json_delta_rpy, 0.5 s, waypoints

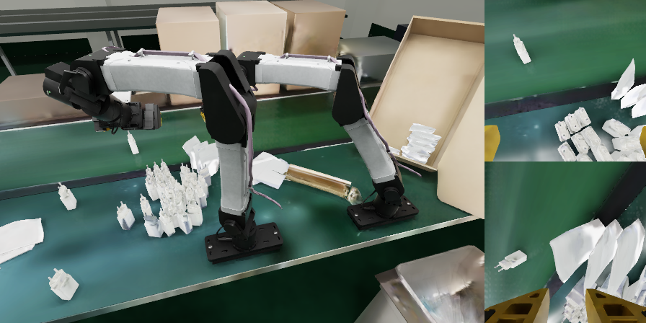R 323 235 193, 48 28 -83, -71 -43 -56, 23. L 265 442 263, 72 -14 -68, -18 -98 1, 94. Camera -361 305 613, 74 -19 -65, -24 -97 0

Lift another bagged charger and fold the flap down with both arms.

{"right": {"position": {"x": -10.9, "y": 29.0, "z": -8.7}, "rotation": {"roll": -0.7, "pitch": 1.0, "yaw": 2.6}, "grip": 0.24}, "left": {"position": {"x": 0.2, "y": -0.2, "z": -0.1}}}
